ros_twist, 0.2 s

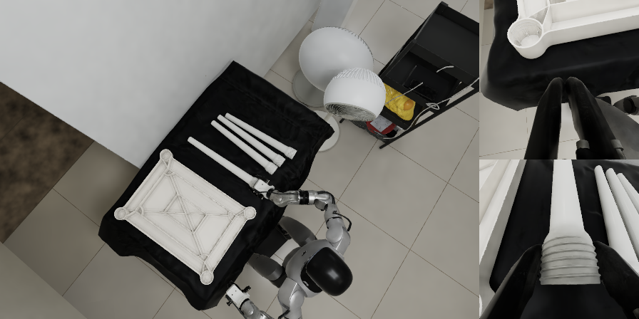R 401 -83 88, 83 11 -55, 21 -97 13, 50. L 143 306 63, 72 5 -69, 4 -100 -3, 0. Camera 279 118 1455, 18 -16 -97, -68 -73 0

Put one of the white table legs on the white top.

right_twist: {linear: {x: 0.002, y: 0.001, z: 0.001}, angular: {x: 0.00, y: 0.00, z: 0.00}}
right_gripper: {position: 0.007}
left_twist: {linear: {x: 0.000, y: 0.000, z: 0.000}, angular: {x: 0.00, y: 0.00, z: 0.00}}
left_gripper: {position: 0.000}
